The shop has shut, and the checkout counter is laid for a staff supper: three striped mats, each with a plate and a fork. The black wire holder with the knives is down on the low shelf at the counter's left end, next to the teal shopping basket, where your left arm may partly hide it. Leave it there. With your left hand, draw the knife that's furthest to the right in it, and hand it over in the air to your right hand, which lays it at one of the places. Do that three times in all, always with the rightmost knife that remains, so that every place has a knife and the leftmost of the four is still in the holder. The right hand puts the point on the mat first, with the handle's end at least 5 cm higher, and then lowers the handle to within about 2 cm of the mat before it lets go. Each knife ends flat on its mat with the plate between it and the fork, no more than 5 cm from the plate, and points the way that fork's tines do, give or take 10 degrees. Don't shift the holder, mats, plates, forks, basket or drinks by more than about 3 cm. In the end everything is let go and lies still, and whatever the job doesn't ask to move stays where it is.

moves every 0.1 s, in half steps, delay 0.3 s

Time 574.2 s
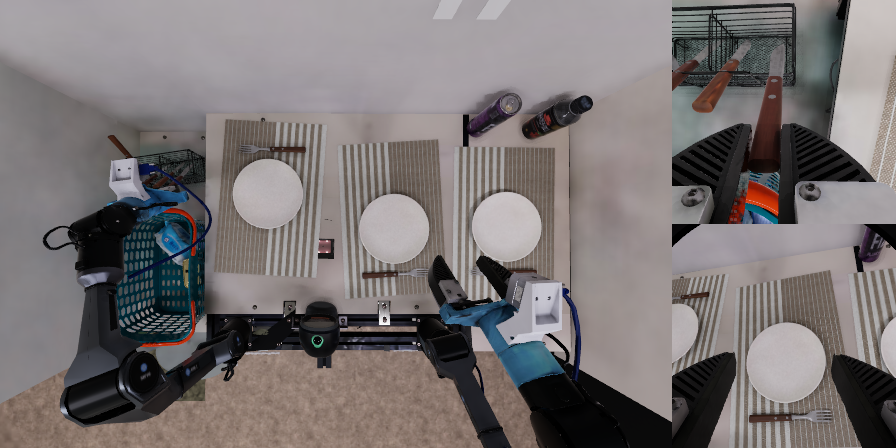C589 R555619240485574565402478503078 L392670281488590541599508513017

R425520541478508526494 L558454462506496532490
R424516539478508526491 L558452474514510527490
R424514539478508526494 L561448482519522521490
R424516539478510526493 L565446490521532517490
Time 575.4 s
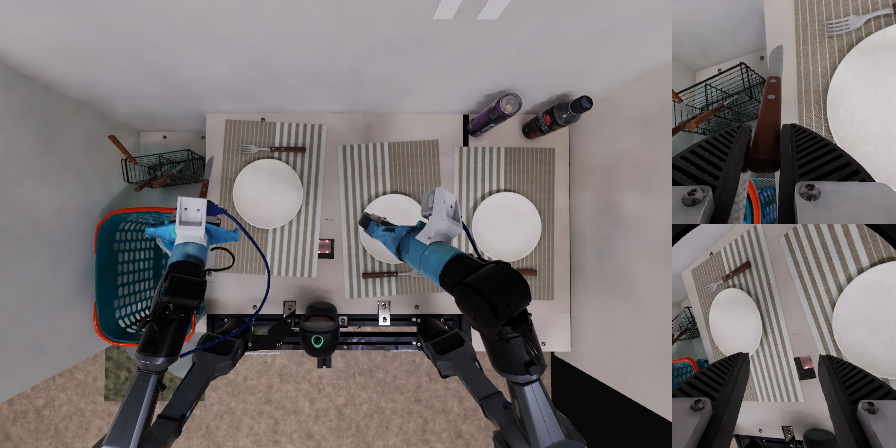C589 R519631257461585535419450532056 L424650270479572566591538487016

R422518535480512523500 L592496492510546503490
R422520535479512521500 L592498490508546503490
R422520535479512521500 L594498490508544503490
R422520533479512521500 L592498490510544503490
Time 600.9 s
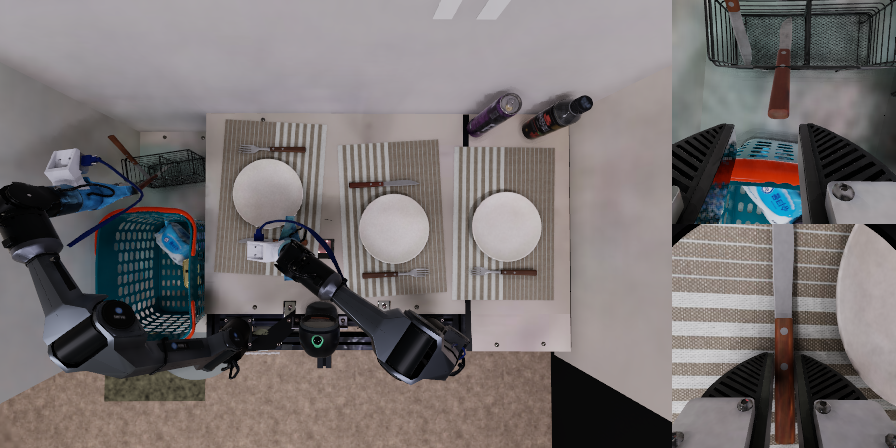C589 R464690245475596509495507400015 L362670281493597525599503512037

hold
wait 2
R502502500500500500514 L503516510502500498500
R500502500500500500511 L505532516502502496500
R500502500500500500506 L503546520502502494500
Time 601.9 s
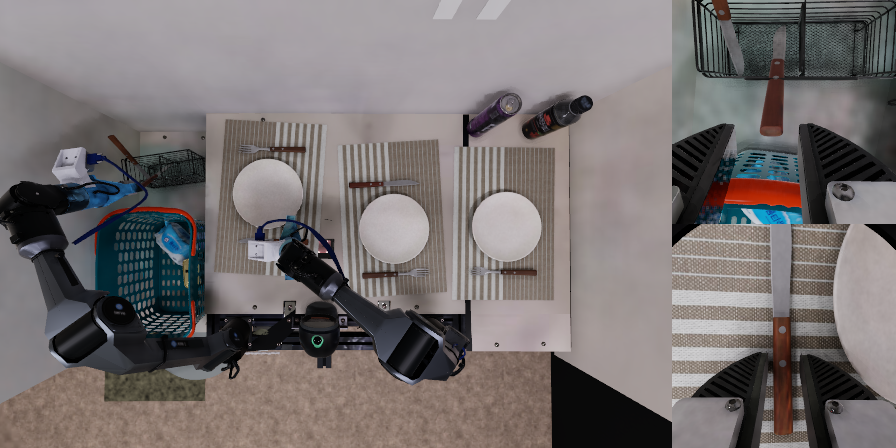C589 R465689245475596509494508400025 L363674284496596527599501512037

R496430500 L501534512
R496424504496510504505 L503522510500502500495
R503430508491518509505 L504512506
R509446507485528511506 L506506506500502500481
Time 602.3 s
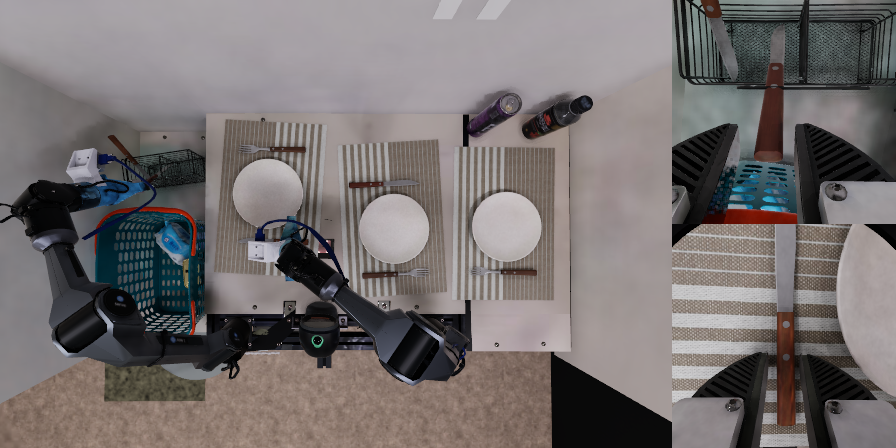C589 R466687245476597507495506400025 L362682286497596527599500513032

R509458507483532511500 L506502506500502500482
R506464506481534513505 L506502504500502500480
R504464506481532513500 L506502504500500500484
R504464506479532513505 L508490495500500500485
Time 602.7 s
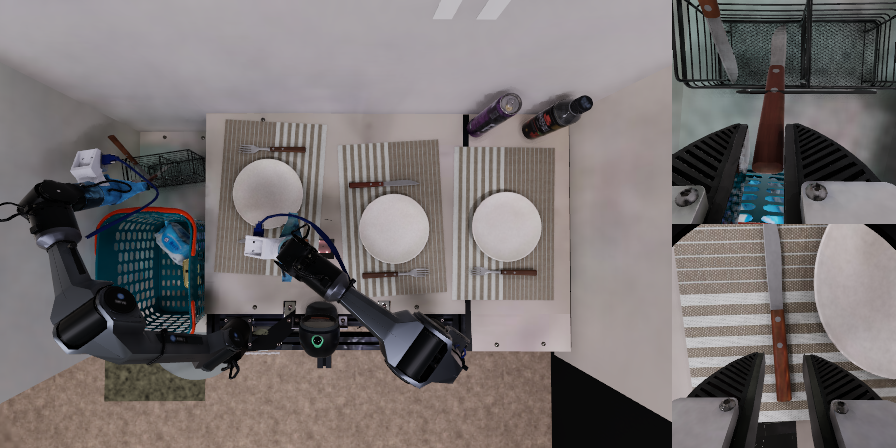C589 R467679246474597505486501401031 L362684286497596527599500512019

R504466506479532513500 L507476485500500500485
R504466506479534513505 L508458471
R502466506481534513500 L507440459
R502466504481534513505 L513428451498498504490
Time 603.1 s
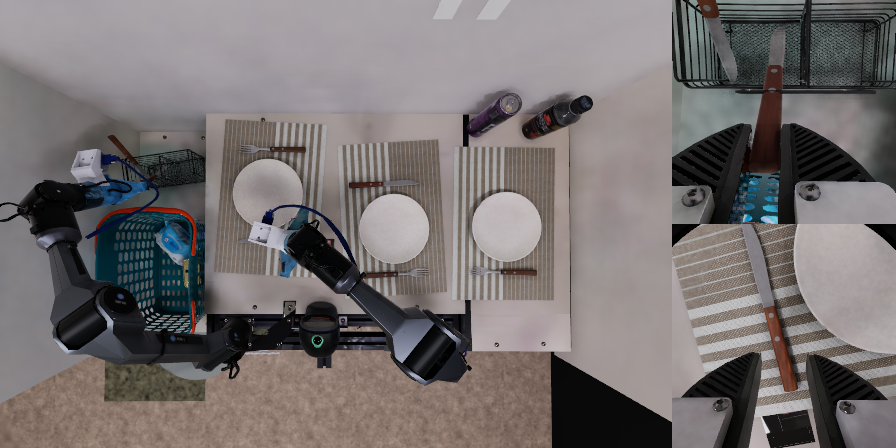C589 R469676247470595499468489406037 L362684286497596527599500512016

R504470504479532511500 L514424447499496508490
R506472504477532512505 L522428446499494514490
R508472503477532512500 L531432448499492520490
R508470503477532512500 L543436451500490524490
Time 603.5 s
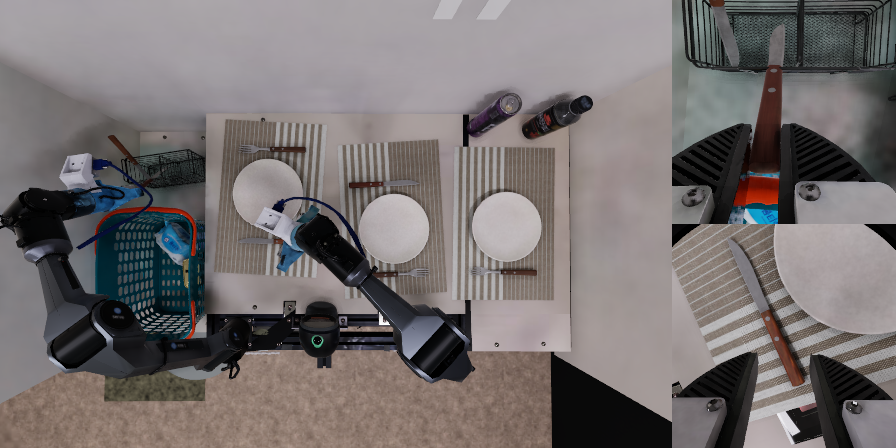C589 R470672249463593495452477415043 L364676280496596528599501513016

R508470503479532511500 L547438457502490526490
R508472501477532512505 L551444460504488528490
R508472501477532512505 L556450462504488528490
R508472503477532510506 L563454478508496526490
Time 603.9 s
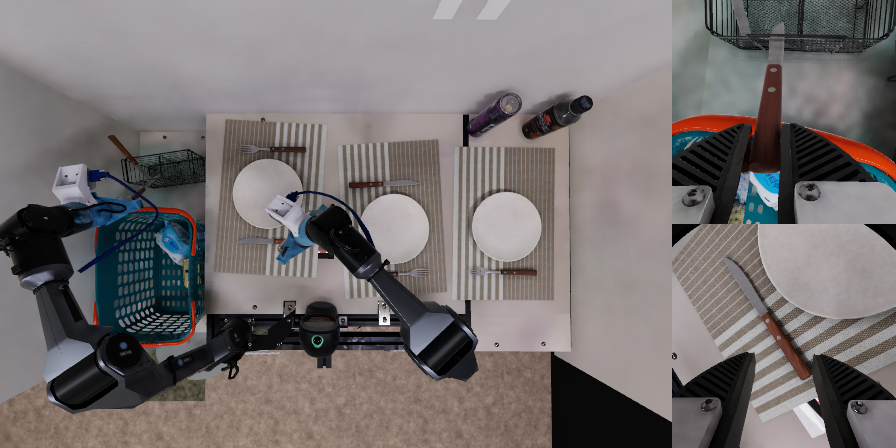C589 R472669250457590491439465429047 L369665272485595527598510516016

R508470503477530510500 L568458491513506521490
R508470503477530510500 L572460503519520517490
R508470503477530512500 L575462511521528515490
R506472504477530512500 L577468509521532513490
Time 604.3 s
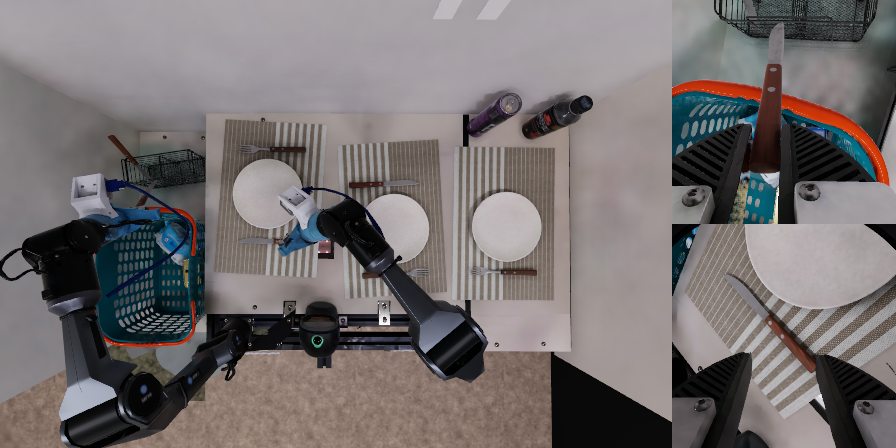C589 R474666251451587489430454446053 L380658266472592528595523519016

R506472504477530512500 L579472507521534513490
R504470506477530512500 L580476503519536513490
R504470506477532512500 L582478501517538515490
R505470508477532512500 L582480499517540513490
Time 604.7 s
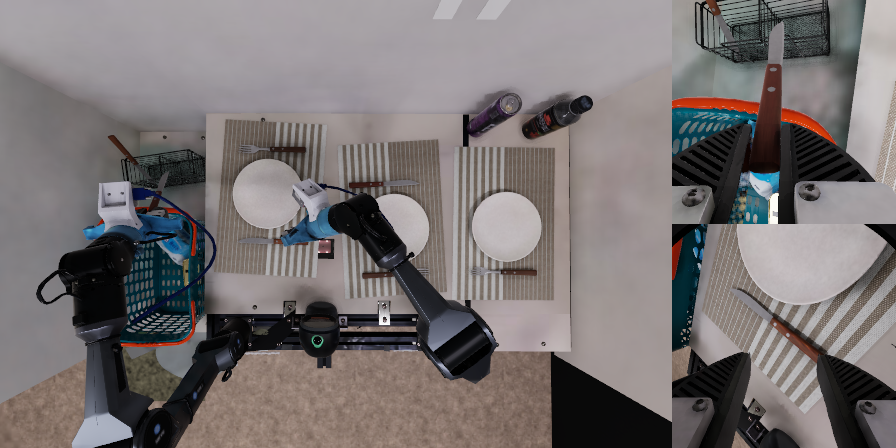C589 R476664252445583487424445465054 L393654266471587540596528508016

R505470508477530512500 L582482497517540513490
R505470510477530512500 L584482496519540511490
R503470512477530512500 L584482496519540511490
R505470510477530512500 L584482496519540509490
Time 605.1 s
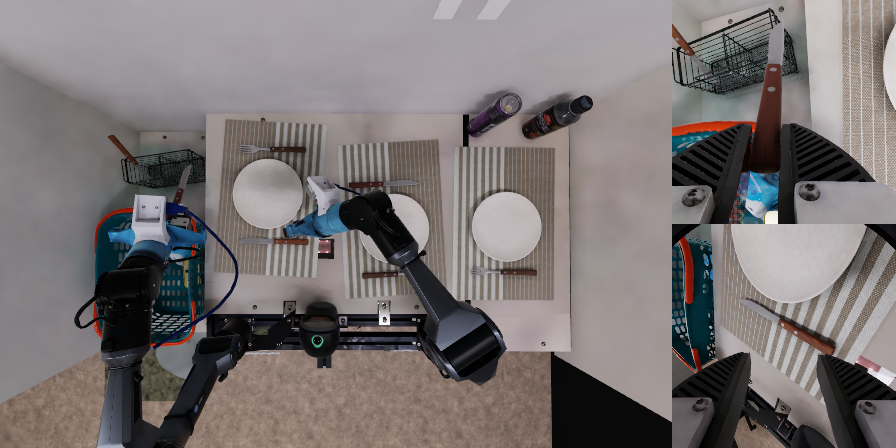C589 R478661253439578487423438486054 L406652265477582553594533491016

R505470510477530512500 L586482498519542509490
R505470510477530512500 L586482496519542509490
R503468512477532512500 L588482496519542509490
R505468514477532512500 L588484494519544509490
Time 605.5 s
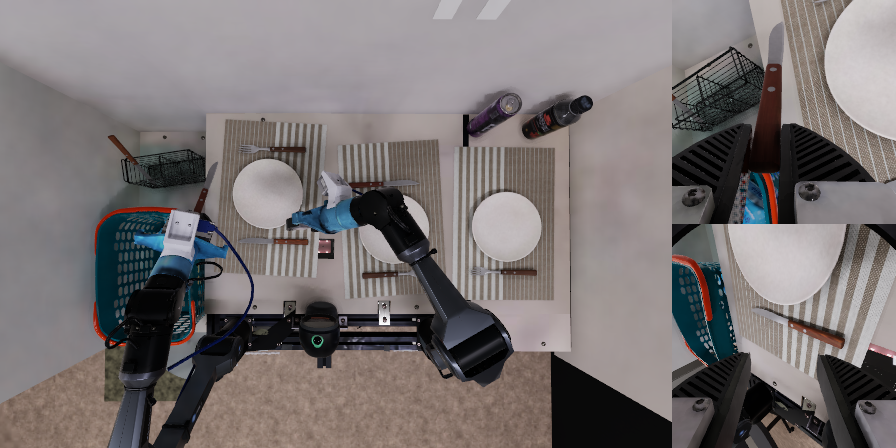C589 R479658255434574487425434507054 L420652263486576563588538473016

R505468514477532512500 L588486494519544509490
R505470514477530512500 L588488494519544509490
R505470514477530512500 L588488492518542507490
R503470516477530512500 L588488492518542507490
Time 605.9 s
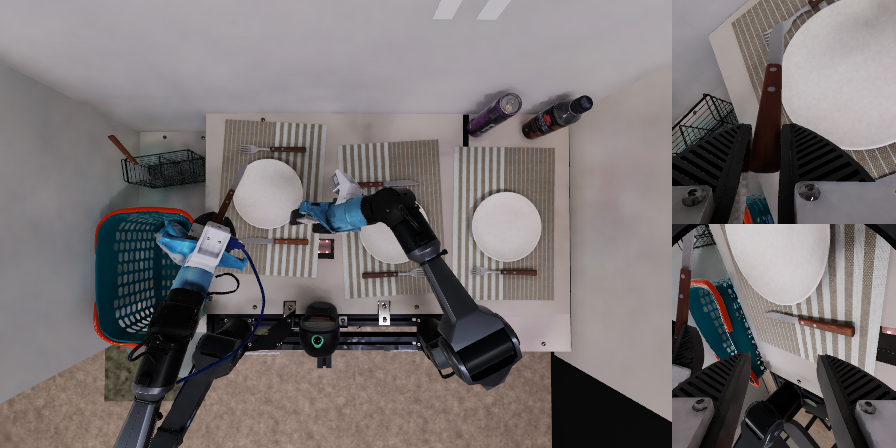C589 R481656256429570489430433526054 L433651262498572570580543459016

R503470516477532514500 L590488490518542507490
R501476512485522509500 L562486494514530505490
R495478512487520509500 L556486494514528505490
R491480513487518509500 L554486494514526503490
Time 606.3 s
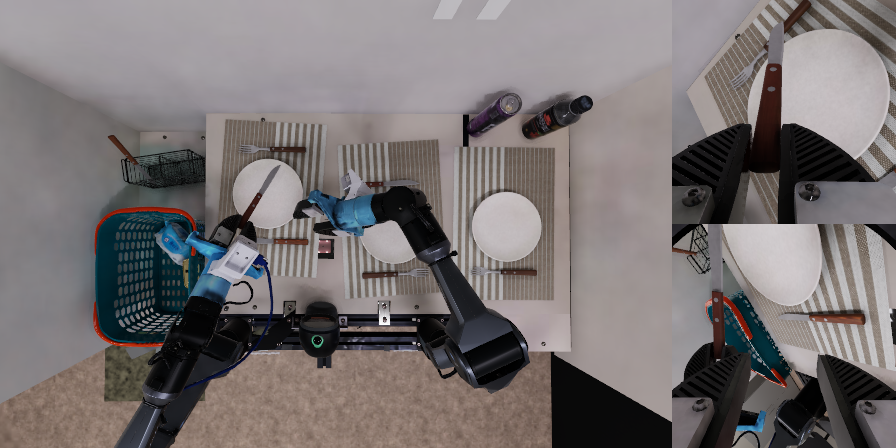C589 R483652259424564492441436548054 L448651260514566574565550443016

R489482513487518511500 L558488492514526503490
R491484511491514509500 L542486495510520501490
R491486511494510506500 L534488498508516501490
R491488509496506504500 L532490498508514501490
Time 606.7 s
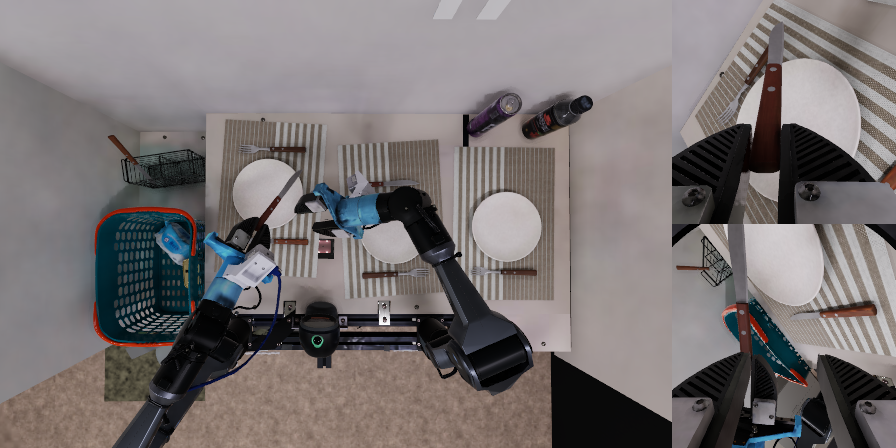C589 R483651260421561495449438560054 L457651258523562575554555437016

R488490507496506504500 L534490496508514499490
R488490507496506504500 L532492496506512500490
R487492509496506504500 L528494498506512500490
R486494507496504504500 L526496498504510500490
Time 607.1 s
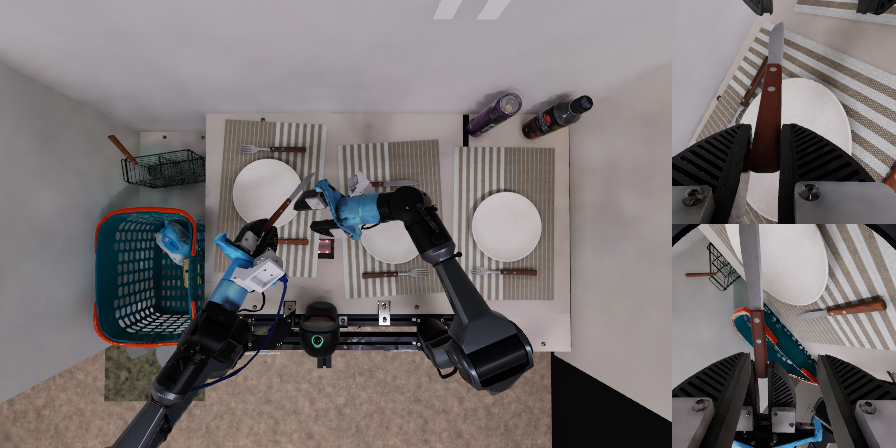C589 R482650261419559497453440565054 L462650257529560575548559435016

R486494505496504504500 L526496498504512502490
R486496505 L526498498504510502490
R486494505 L520496499504508500490
R488496503 L516496499
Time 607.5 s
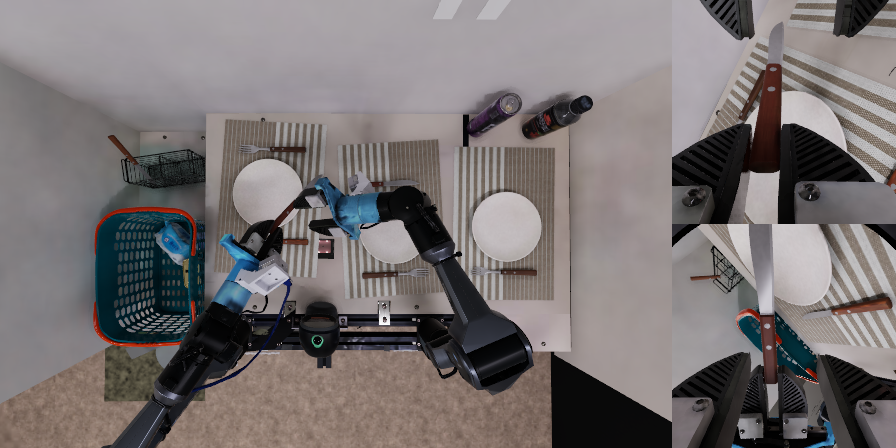C589 R481650262419558498456440567054 L465650257533558575544560434016

R488494501 L510496501
R488494501 L510496501
R488492501 L508496501
R488492501 L508496501
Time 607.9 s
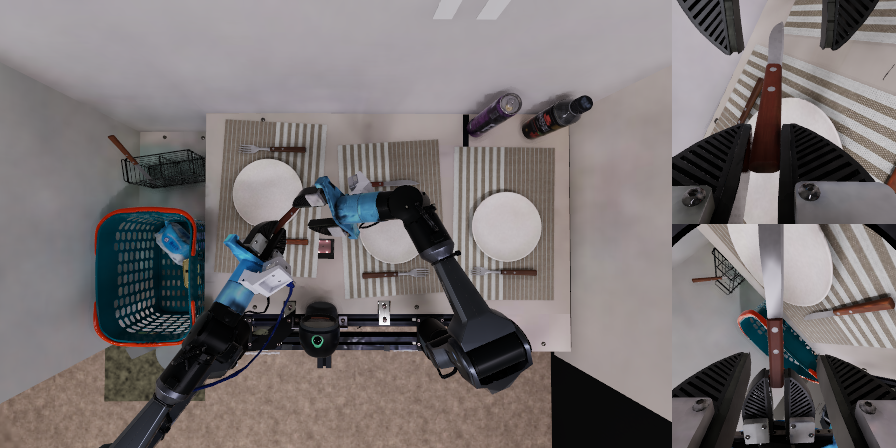C589 R481650263418558499457441568054 L467650257535558574542561433016

R490492501 L508496501
R490492501 L508496501
R490494501 L508496501
R488494501 L508496501
R488494501 L508498501
R488492501 L508496501
R490492501 L508498501
R490492501 L506498500
R488492501 L506498500
R488492501 L506498500
R488494501 L506498500
R490492501 L506498502
R490492501 L504498502
R488492501 L504498502
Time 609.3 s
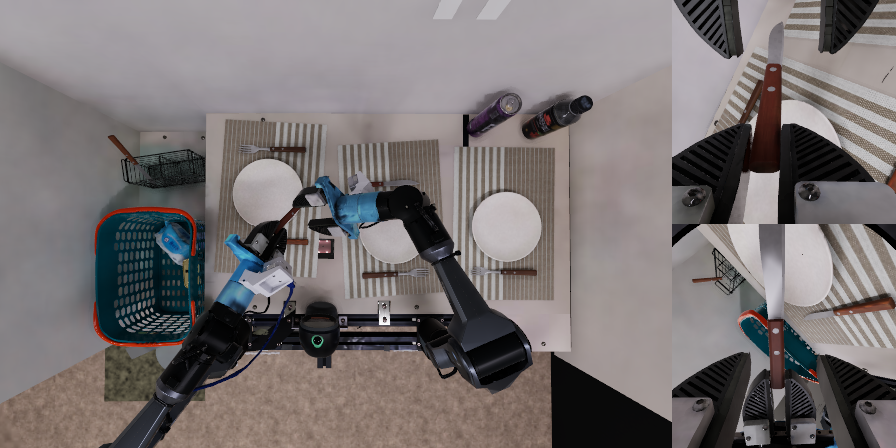C589 R481650263418558499457441568054 L468650257535557574542561433016

R488492501 L504498502
R488492501 L504498502
R490492501 L504498502
R490492501 L504498502
R492494501 L504498502
R492494501 L504498502
R492494501 L504498502
